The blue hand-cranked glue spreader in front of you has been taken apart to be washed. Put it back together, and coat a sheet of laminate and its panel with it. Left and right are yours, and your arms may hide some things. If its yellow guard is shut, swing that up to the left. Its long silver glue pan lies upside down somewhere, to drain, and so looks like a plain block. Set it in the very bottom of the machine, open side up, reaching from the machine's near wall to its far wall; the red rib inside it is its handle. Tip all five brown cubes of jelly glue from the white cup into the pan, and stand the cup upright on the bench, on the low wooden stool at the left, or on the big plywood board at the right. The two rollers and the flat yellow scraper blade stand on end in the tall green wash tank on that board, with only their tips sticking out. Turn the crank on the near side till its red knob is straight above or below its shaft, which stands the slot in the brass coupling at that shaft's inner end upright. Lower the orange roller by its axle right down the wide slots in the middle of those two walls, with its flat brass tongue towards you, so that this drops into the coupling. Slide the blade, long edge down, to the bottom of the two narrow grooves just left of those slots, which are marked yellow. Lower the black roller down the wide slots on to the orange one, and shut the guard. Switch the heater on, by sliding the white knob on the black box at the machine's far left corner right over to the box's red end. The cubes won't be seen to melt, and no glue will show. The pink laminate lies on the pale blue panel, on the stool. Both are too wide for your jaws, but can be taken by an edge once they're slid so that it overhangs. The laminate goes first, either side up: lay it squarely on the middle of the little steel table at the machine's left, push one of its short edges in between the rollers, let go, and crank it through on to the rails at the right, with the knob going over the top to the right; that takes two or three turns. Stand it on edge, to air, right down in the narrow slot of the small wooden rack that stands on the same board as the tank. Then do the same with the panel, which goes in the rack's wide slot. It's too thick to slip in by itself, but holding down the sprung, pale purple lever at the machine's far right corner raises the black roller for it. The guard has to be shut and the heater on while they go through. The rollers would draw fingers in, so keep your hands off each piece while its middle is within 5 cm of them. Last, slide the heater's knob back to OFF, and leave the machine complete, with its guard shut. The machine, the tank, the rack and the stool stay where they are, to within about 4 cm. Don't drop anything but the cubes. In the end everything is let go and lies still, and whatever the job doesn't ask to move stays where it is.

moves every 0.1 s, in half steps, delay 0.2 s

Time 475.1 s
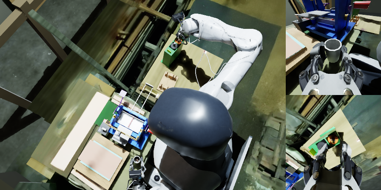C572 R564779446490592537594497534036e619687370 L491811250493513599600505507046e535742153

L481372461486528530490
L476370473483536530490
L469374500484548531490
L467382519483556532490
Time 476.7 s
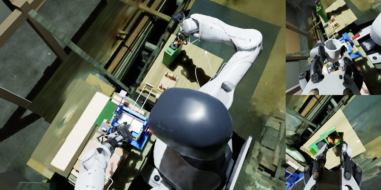C572 R564779446490592537594497534036e619687370 L483756296552552568558537427046e455676188

L518558547478518526490
L517544524475524533490
L511528514482520528490
L509516511488516520490
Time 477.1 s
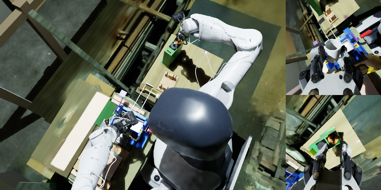C572 R564779446490592537594497534036e619687370 L486769306547571552543533416046e452675209

L505508503494508508490
L504500502
hold
hold
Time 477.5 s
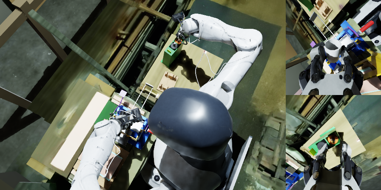C572 R564779446490592537594497534036e619687370 L486771307544578545535532412046e454672218

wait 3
L500514497492508512490
L498528494485516523490
L494544492476528540490
L490556490469536551490
L484560493476538559490
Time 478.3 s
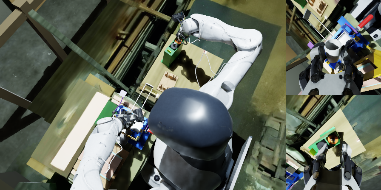C572 R564779446490592537594497534036e619687370 L486776305535588532521526406046e457670226

L473558496487538563490
L469548500496532558490
L470538501502526553490
L471524506507520543490
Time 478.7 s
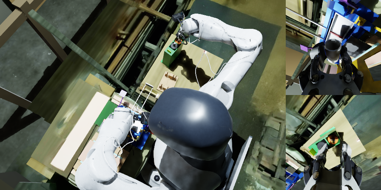C572 R564779446490592537594497534036e619687370 L481788305500599516487516402046e466667242

L475514508508516535490e516508526
R499504498500486500500 L473504512509514529490e507508515
R497506500499474498500 L480502511508512525490
R503510500499458496495 L480494514506512523490
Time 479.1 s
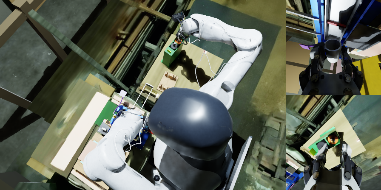C572 R563779446487592537592497538036e619687370 L475791307476594524470516406046e471667249

R502514499501444494495 L477488513503510523490
R506518498501442494494 L474480516503508526490
R506518501499444496500 L476480515503510526490e502506506
R505528503500468497500 L477482513503508526490e495514504
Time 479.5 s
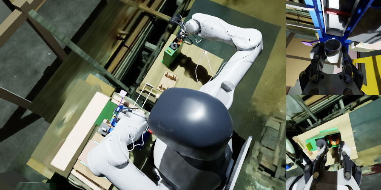C572 R562781445477593530571495570031e619687371 L470788311462588530461514409046e473667252

R505538503500492497500 L483484514503506523490
R502542499 L489486515501506520490
R501538502 L486486514502506519490
R503522500500502500471 L488492507502504512490e489514499
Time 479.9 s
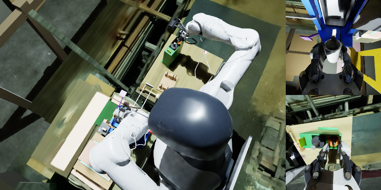C572 R562787445475593526561494579029e618689372 L466785313450580533454508411046e474669254

R504510499500502500471 L493498501e482514491
R502502499500500500483
R502502499500500500487
R502502499500500500487
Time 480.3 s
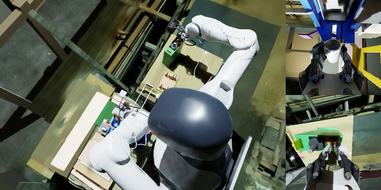C572 R563790446475593527561494579014e617691373 L465784314447577535453506412046e474670255

R500502500500500500487
hold
hold
hold
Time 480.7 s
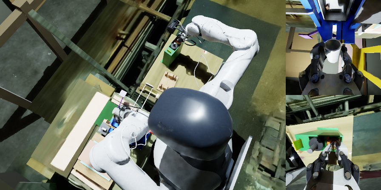C572 R563790446475593527561494579014e617691373 L465784314446577535453506412046e473670254

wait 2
R500484497 L515512490499494486490
R500466497 L528524480496490470490
R499434498 L547532466494482448490
R496414501 L558534457491476435490e440520436
R496398501 L560512463487472431490e444518435
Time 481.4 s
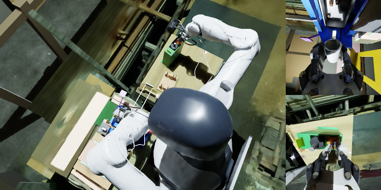C572 R563785444475593526562494579014e618687371 L470788311461587529461513409046e469671249

R494394499 L557490471483468432490
R494390499 L545462492494466433490
R494390499 L535452502504464435490
R493390501 L522442508515462436490
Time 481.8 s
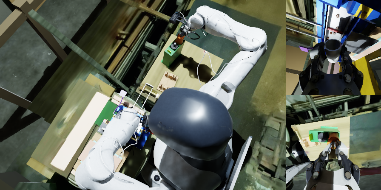C572 R563766443476594526562494579014e621680367 L483787304504599516489517402046e459674236

R493390501 L517438512523462440490
R491390495503496500490 L509434511531460443490
R487388490506492501490 L508434506535460445490
R461394462509476498490 L499438496537462444490
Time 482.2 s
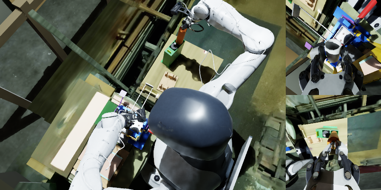C572 R562746442476594525561494579014e622674362 L486774307538585537525529407046e452679217

R440398436513464494490 L493442485535462442490
R420418413509458495490 L486438452524474460490
R417432405503460497490e498482488 L486432421512486477490e530490379
R415446399499462498490e492484494 L483440397505488488490e549486367
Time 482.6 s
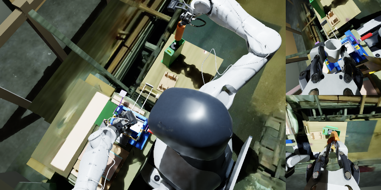C572 R552728430474593525543488590014e622668358 L484761303551557564557533425046e452685193

R413452398500462500490 L479458383500486490490
R416458395500464500490 L481492376499480486490
R418462394500464500490 L483518379499474480490
R420462390498466501490 L490544381501464473490
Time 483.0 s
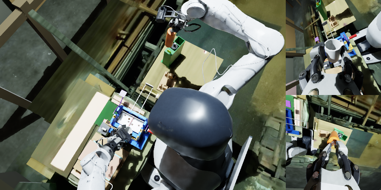C572 R535719409469594516518490598014e620664357 L480754280549552570567529432046e464688166

R421464389498468501490e466458487 L495554390507458471490
R426466388497468500490e460452483 L511568400516448469490
R430468387499468498490 L519574412520440468490
R430470384496470498490 L533588429523436471490
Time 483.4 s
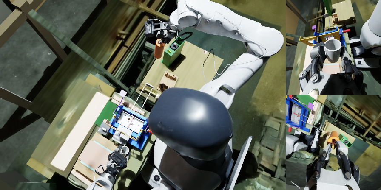C572 R519712387465594506496492600014e614658356 L478765257535541585587519455046e488701144

R431470381496472498490 L535602442523434478490
R433472381496472498490 L546614465519452482490e570568500
R435474380496474498490 L544620484514470486490e567604515
R432476380497476500490 L531618516518482490490
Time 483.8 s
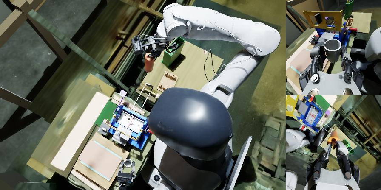C572 R506706363466594495476496597014e604650353 L484785245501524597600509497046e511714138

R432476380499476498490 L525622531518488493490
R441480393499480498490 L519616539516492492490
R448484408498484501490 L516606539514494491490
R464488437498488501490 L506576526507496496490
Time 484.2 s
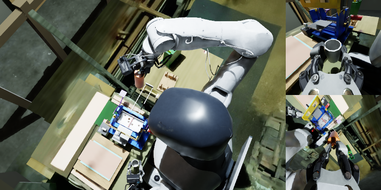C572 R493701339468594487461499592014e593643348 L491809249492513599600502507046e521735146

R475490453500490500490 L500552513
R487494477 L497534503
R494496489 L500530503
L500516503
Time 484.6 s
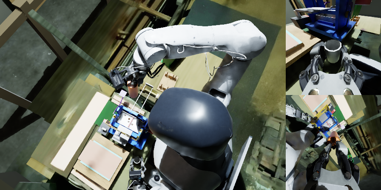C572 R488700329469594485455500589014e586640345 L492821252491510599600500509046e523748155

L500504503
hold
hold
hold
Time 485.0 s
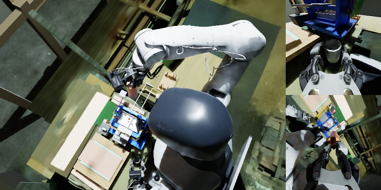C572 R488700329469594485455500589014e585640345 L491823252491509599600500509046e523750157

L500502500499500498523
L500502500499500498523
L500500500500500500517
hold
hold
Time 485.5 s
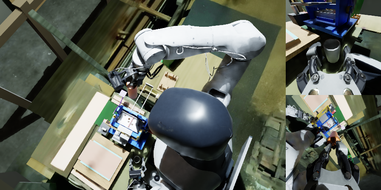C572 R488700329469594485455500589014e585640345 L492824252491510599600500509067e523750156

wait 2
L502482483
L503466466
L503438451
L504416445503498500500
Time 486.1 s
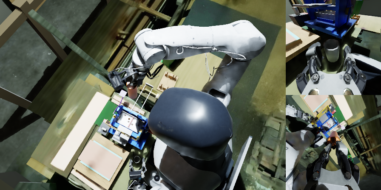C572 R488700329469594485455500589014e585640345 L492821249491510599600500509067e523745153

L502392462507496499500
L499376480510492500500
L485370497507494502500
L474370503502496506500
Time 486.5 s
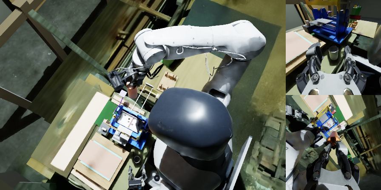C572 R488700329469594485455500589014e585640345 L491800241487505599599500513067e521730143

L464368516502504509500
L465372524502512509500
L463378540500530510505e452436492
L468384552499546511505e454466501
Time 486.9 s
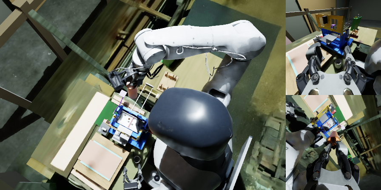C572 R488700329469594485455500589014e585640345 L484774243487503599599505512067e514713137

L464386566499554514505
L465392578499560514500
L476404590502556509500
L481418593503548503500
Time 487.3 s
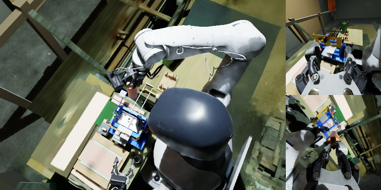C572 R488700329469594485455500589014e585640345 L478752256524504597596509475072e496703142

L493432602502542496500
L498442611505536493500
L505452620505532491500e388442660
L508460623505528488500e413466659
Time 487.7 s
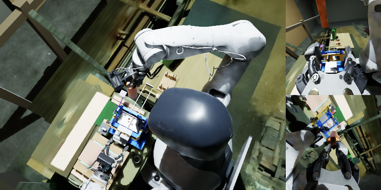C572 R488700329469594485455500589014e585640345 L474737276551499586586508449073e466692163

L510466626507524486500
L513470629510520484500
L514478615512514483500
L514486599512510483500
